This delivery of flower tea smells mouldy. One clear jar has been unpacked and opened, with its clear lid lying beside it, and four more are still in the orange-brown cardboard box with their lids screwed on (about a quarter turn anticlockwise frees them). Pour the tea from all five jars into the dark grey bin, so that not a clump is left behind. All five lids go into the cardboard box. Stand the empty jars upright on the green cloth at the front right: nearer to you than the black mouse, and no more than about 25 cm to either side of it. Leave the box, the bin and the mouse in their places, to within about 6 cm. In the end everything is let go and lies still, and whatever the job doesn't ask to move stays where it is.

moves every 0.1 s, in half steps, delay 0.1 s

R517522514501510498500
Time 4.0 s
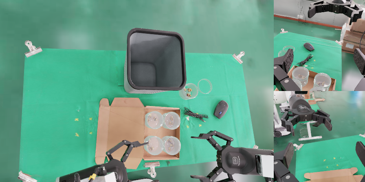C574 R559616227401511512512506599098e668609165 L542622224597511522524488404097e441611151

R533542529500518497500
R541556532498522496500
R529538521500516497500
R528538520498516496500
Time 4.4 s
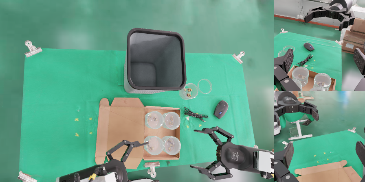C574 R564623232403513523524505597098e669610159 L542622224597511522524488404097e441611151

R536544528500520497500
R543554533500522497500
R528538520497514498500
R526536521497516498500e502500470
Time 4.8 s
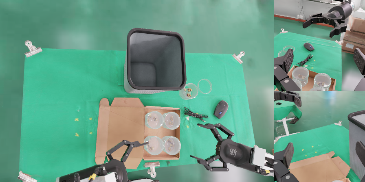C574 R571632237407515535536504593098e670611151 L542622224597511522524488404097e441611151

R536544528500520497500
R542558530498522496500
R526538521498516499500
R526538521498516499500
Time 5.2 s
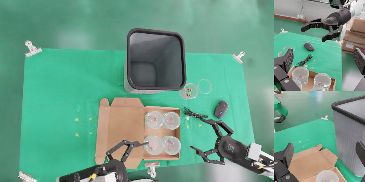C574 R578640243413517546548504588098e670612144 L542622224597511522524488404097e441611151

R535544527500520497500
R541556532498524496500
R526538519497514498500
R526538519498514499500
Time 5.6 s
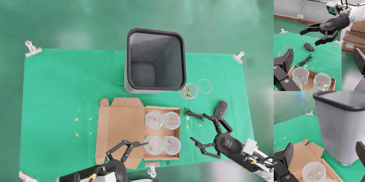C574 R585648249420519557559503581098e668615138 L542622224597511522524488404097e441611151

R535544530500520497500
R541558532497524498500
R525538520497516498500
R526538521497516498500
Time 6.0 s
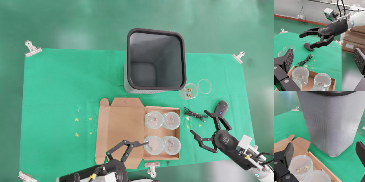C574 R591657254429521567569502572098e664619134 L542622224597511522524488404097e441611151

R535544527500520497500
R541556532498524496500
R526538521497516498500
R526534521498516499500
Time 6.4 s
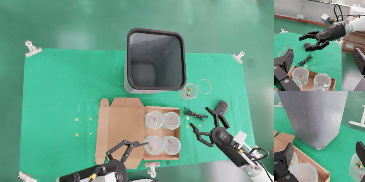C574 R598666260439524576578502562098e660623130 L542622224597511522524488404097e441611151

R535544527497520498500
R541558532495526497500
R526538521497518498500
R522536518498516499500
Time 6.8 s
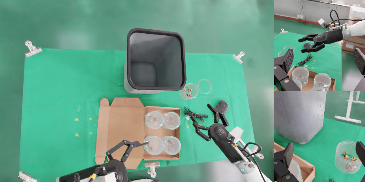C574 R605674266451526583586501551098e655627128 L542622224597511522524488404097e441611151

R532544528497520498500
R538552532497524498500
R525534523498516499500
R520528520497514500500
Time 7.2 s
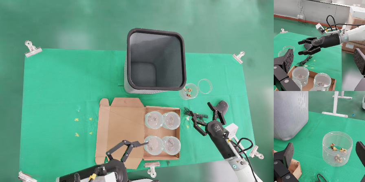C574 R611683271463529588592500539098e649631128 L542622224597511522524488404097e441611151

R522524521498512499500
R517526517498512499500
R515522513498510499500
R512516511500508500500
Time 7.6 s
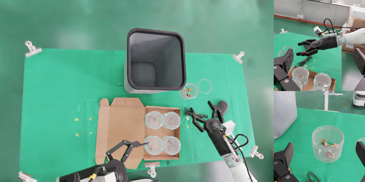C574 R616688274470530591595500531098e644634128 L542622224597511522524488404097e441611151

R510512510500506500500
R509510509500506500500
R509510509498506499500
R509512509
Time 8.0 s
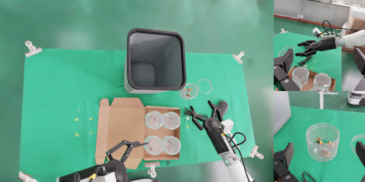C574 R618691276475531592596500527098e641636129 L542622224597511522524488404097e441611151

R506508509500504500500
R505504506
hold
hold
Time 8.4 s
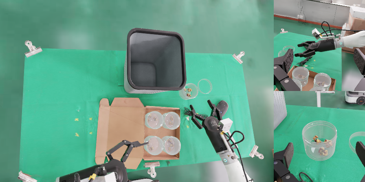C574 R619692277477531592597500524098e640637130 L542622224597511522524488404097e441611151

hold
hold
R490520520501498498500
R479542539501496498500
R472544546500494503500
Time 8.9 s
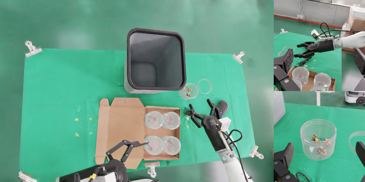C574 R618696279476532592597498525098e638638133 L542622224597511522524488404097e441611151

R478524534
R488516533
R490518532
R490516532
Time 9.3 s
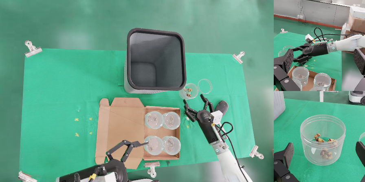C574 R615702286474532591596499528098e633641144 L542622224597511522524488404097e441611151

R491512526
R493508520e499498526
R494506515e502496521
R498508513
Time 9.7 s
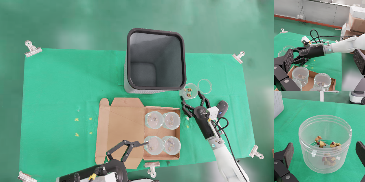C574 R613705290474531591596499528098e631641151 L542622224597511522524488404097e441611151

R501508513
R497504515
R497504515
R497502510
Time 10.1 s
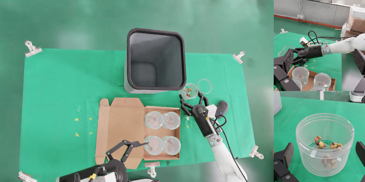C574 R613707292474531591596499528098e630641155 L542622224597511522524488404097e441611151

R499500504500500500465
R500498500500500500465
R500498500500500500473
R501502498500500500484
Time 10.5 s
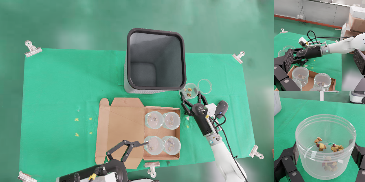C574 R612707294474531591596499528080e629641156 L542622224597511522524488404097e441611151

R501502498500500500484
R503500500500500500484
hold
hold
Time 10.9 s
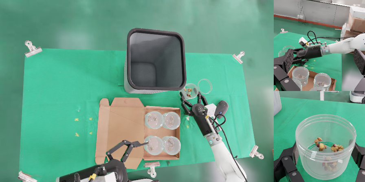C574 R612707293474531591596499528080e630641155 L542622224597511522524488404097e441611152

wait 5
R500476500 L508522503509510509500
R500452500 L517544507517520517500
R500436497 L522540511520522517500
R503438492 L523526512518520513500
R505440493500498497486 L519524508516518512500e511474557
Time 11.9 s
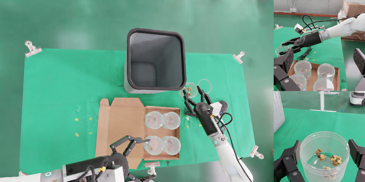C574 R612696294473530592596501527075e636639150 L544631225597520512513499401097e445610162

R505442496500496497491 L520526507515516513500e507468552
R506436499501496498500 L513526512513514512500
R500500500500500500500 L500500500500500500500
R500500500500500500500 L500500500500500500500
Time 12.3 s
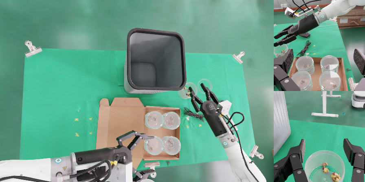C574 R612685294472530591596501529063e647634147 L547636226596527505503508400097e447607172

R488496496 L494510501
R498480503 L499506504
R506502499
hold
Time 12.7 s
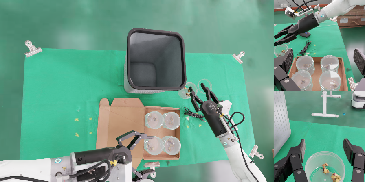C574 R611684294471530591596502529063e647634147 L546637226596527505503509400097e447607171

hold
hold
R501502498500500500535
R501502498500500500535
R501502498500500500526
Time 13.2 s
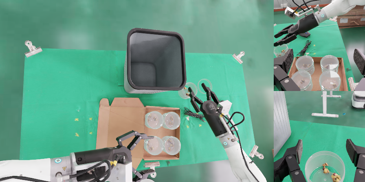C574 R611684294471530591596502529081e647634147 L546637226596527505503509400097e447607172

R498504499500500500508
R498504499
hold
hold
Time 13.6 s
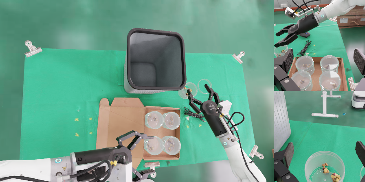C574 R611684294471529591596502529097e646635147 L546637226596527505503509400097e447607172

hold
R503532500498502496500
R506562499497504493500
R498548499
R492536501
R497538505
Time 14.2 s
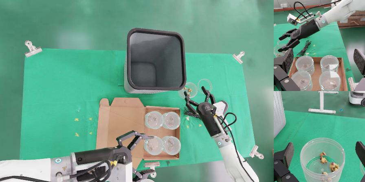C574 R612694294474532591596499528097e640638147 L546637226596527505503509400097e447607172

R498546503
R492520504
R495512507
R498516506
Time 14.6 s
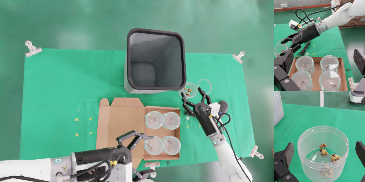C574 R612701294474532591596499528097e633640151 L546637226596527505503509400097e447607172

R498520503
R496514502
R499510504
R499510504
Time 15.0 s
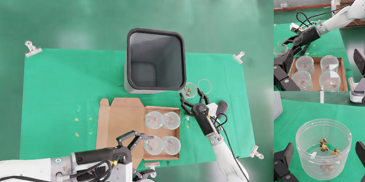C574 R612705294474532591596499528097e631641154 L546637226596527505503509400097e447607172

R498508506
R498510503
R499506504
R499500504500502500465
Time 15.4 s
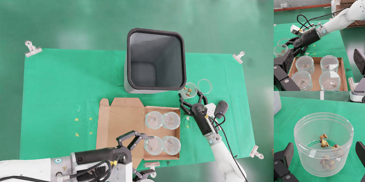C574 R612708294474532591596499528097e629641156 L546637226596527505503509400097e447607172

R499494504500502500465e506498495
R497498500500500500473e508498496
R504502498500500500484
R504502501500500500484
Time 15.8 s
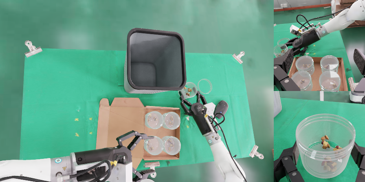C574 R611707294474531591596500527080e629641156 L546637226596527505503509400097e447607172

R504502501500500500484
R504502501
R504502501
R504502501
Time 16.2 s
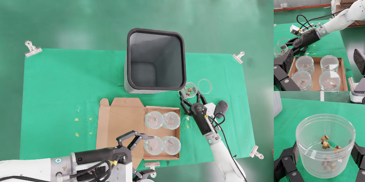C574 R611707294474531591596500528080e630641157 L546637226596527505503509400097e447606172

R504502501
R503502500
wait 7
R501478498 L508520503509510509500
R501454498 L515540506516520516500
R498430499 L521538508518522516500
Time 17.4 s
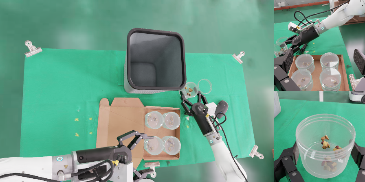C574 R612705294475532591596501527080e632640154 L547640226595531502498513401097e448605175

R498426499 L523528509518520513500e523468553
R500432500 L517526507513516512500e517466542
R499432502501496498490 L513522512513514512500
R496426502502494501490 L515524510515514513500
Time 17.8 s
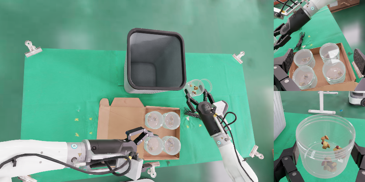C574 R611691294474531591596501527080e642636148 L550647227591540493483523404097e454600185

R498422503503494500490 L515530506512516514500
R498424506503490502490 L514528505513518512500e523468536
R493420510503488507490 L515526503513518512500e520466534
R493416513503488510490 L513522509515514513500
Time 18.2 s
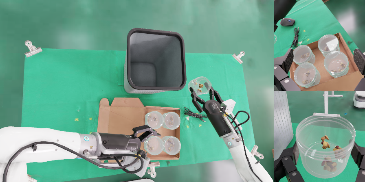C574 R611678295469530590595504531080e655628149 L552654227586550487469529409097e459596192

R485416511504486508490 L514524508515514513500
R485418511503486507490 L513528502515516513500
R483418510501486508490 L513528502515518513500
R482416512501488508490 L514526500515518513500e524472525
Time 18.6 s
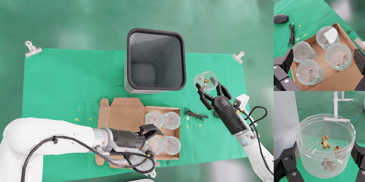C574 R609663296460527587591510539080e664618153 L554659228579559484457535417097e463592196

R480418510501488508490 L514526500513516512500e519470521
R476418510501486508490 L513522502513516512500
R471422509501488508490 L513522502515516513500
R469424510501488508490 L514524500515518513500
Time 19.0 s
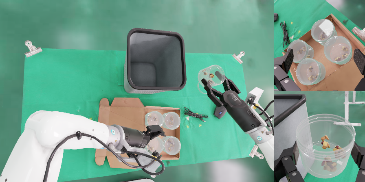C574 R605648298451525584587516546080e670609158 L557665228571567481445538426097e467588201

R462424505501488508490 L511524498513518512500
R458428507500488510490 L512524497515518513500
R447436506500488510490 L513524495515516513500e513476512
R441440507499488509490 L512522497515516513500e513474512
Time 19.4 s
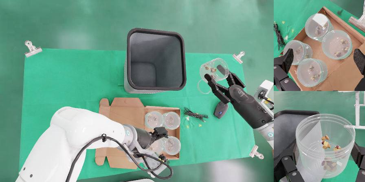C574 R598635299444522580582522552080e672603164 L559670227562576480433539437097e471586203

R437448506500488507490 L508520499515516513500
R432450506500488507490 L512520497515518513500
R426458504499488509490 L512522494513518512500
R423462504499488509490 L512520494513516512500
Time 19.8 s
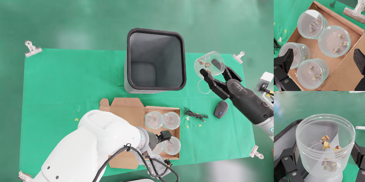C574 R586627301437520575577529557080e671600170 L560675226553583481422538449097e474582206

R422466503499490509490 L510522493515516513500
R422470503499490509490 L510520493516518512500
R420470502499490509490 L512520494513518512500
R419474503497490510490 L510520493513516512500
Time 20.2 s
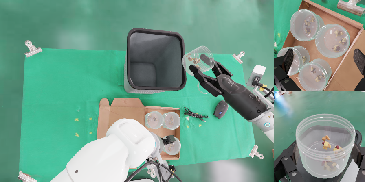C574 R572622301431517571571535561080e667599178 L562679225543589484414535462097e479580208

R420476502499490509490 L513518492515518513500e529480511
R418476501497490510490 L511518491515518513500e532480510
R418476501497492510490 L512518494516518512500
R424478503496492509490 L510516493515516510500
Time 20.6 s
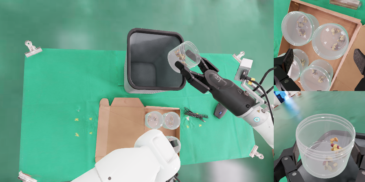C574 R557618302427514567566541563080e662600185 L563684223533594489408529475097e485577210

R448484500498494506490 L506510495509510509500
R458484500499494504490 L507502497509524501500
R461488499498494506490 L504500501510534497500
R458486497498494506490 L499500502510530497500
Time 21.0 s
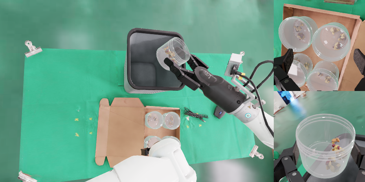C574 R548616303424512564562545565080e657601189 L565685222528596491404527492097e489576211

R462488498499496504490 L502500501507522497500
R471488499 L501500498507520497500
R478490499499496502490 L502500501504516498500
R480490498 L502500501504514498500
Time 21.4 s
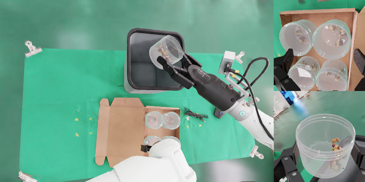C574 R543615303423511562559547565080e654602192 L564685222528596492405528511097e489576211

R478490496499496504490 L502500501504512498500
R478492496 L503500500504514498500
R480494498 L502500501504512498500
R485496497462502529490 L502500501513550495500
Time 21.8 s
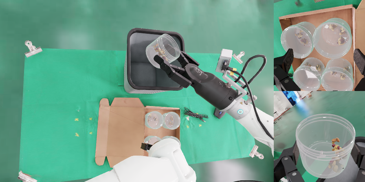C574 R540614303422510561558549566080e653602193 L565686222528596492407529521097e489576211

R490494497425506557490 L500500500526588491500
R496492499415508564490 L500500500529598491500
R502492501415510564490 L501500498529600491500
R500492500415510564490 L500500500529598491500
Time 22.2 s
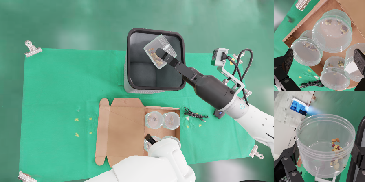C574 R538614303420511560531592525080e653599195 L565685222527596491441524577097e488578211

R500492500416510566490 L502500501529598491500e497518498
R498490499416508566490 L500500500530598492500e497518498
R498494499415508564490 L500502500529598491500
R498490499415508564490 L501500498516556494500
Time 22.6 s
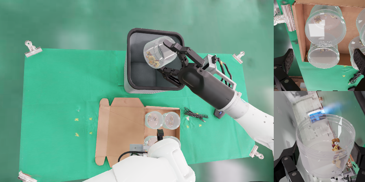C574 R539614304420510559484591462080e654596196 L565685222527596492513504599097e488580210

R497490498416508566490 L499500502504510498500
R498490499453504538490
R498492499489500509490
R496488499
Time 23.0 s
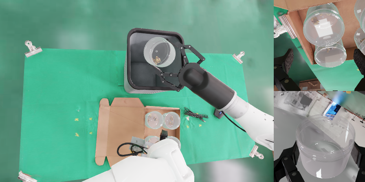C574 R539614304419510558455555429080e654593197 L565685222527596493527500596097e488580210

R497490498
R495492497
R495492497
R495492497
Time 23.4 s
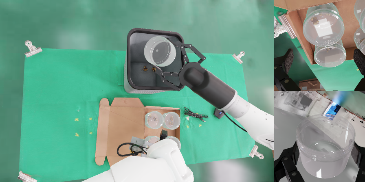C574 R539614304419510558455555429080e654592197 L565685222528596493527500596097e488580210

R495492497
R495492497
R495492497
R497494498
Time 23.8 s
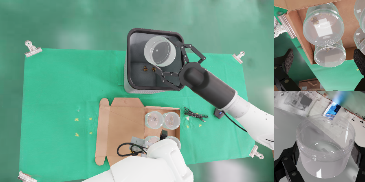C574 R539613304419510558455555429080e654592197 L565685222528596493527500596097e488580210

R497496498
hold
hold
R500498500537496472490 L499526502
R500498500577492444490 L498554503
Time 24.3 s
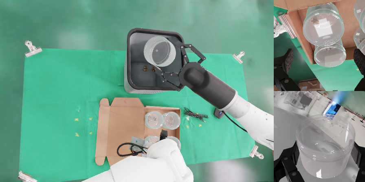C574 R539613304419510558458560432080e654593197 L565686223528596493527499596097e488581210

R500502500588490435490 L493560500
R498508499587490434490 L494548498496500502500
R498504499587490434490 L496536499
R498502499587490434490 L500534497
